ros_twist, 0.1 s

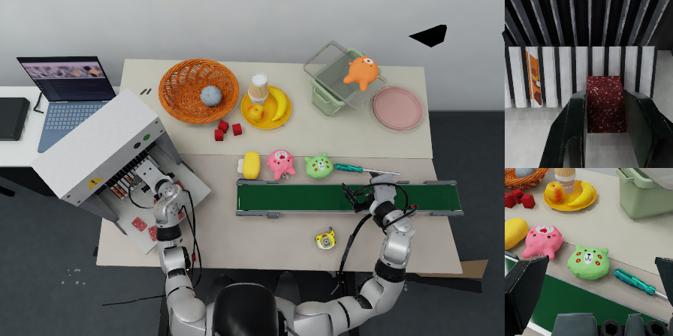R 351 -292 226, 84 34 -43, 38 -93 -1, 82. L 409 316 119, 59 62 -51, 73 -69 0, 25. Camera 79 -5 1034, 36 0 -93, 0 -100 0

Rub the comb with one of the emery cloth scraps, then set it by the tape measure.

right_twist: {linear: {x: 0.000, y: 0.000, z: 0.000}, angular: {x: 0.00, y: 0.00, z: 0.00}}
right_gripper: {position: 0.082}
left_twist: {linear: {x: 0.055, y: -0.051, z: -0.001}, angular: {x: 0.00, y: 0.00, z: 0.00}}
left_gripper: {position: 0.000}
